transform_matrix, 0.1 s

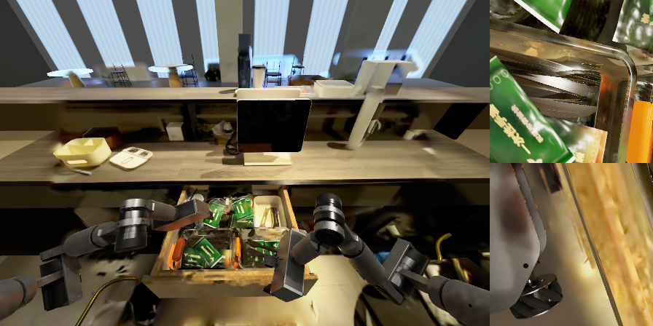R 359 -86 27, 9 24 -97, 95 -33 0, 72. L 525 161 63, 46 -24 -86, 16 -93 34, 72. Base. Head 0 38. Camera 169 -1 605, 79 0 -61, 0 -100 0
right matrix: 0.314 0.945 0.088 0.359 0.914 -0.326 0.243 -0.086 0.258 0.004 -0.966 0.027; gripper: 0.072
left matrix: 0.874 0.163 0.457 0.525 0.297 -0.925 -0.237 0.161 0.384 0.343 -0.857 0.063; gripper: 0.072
base: 0.000 0.000 0.000
head: 0.000 0.660

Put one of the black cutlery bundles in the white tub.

right matrix: 0.315 0.945 0.088 0.359 0.914 -0.327 0.241 -0.086 0.257 0.005 -0.966 0.027; gripper: 0.071
base: 0.010 0.001 0.001
head: 0.000 0.659
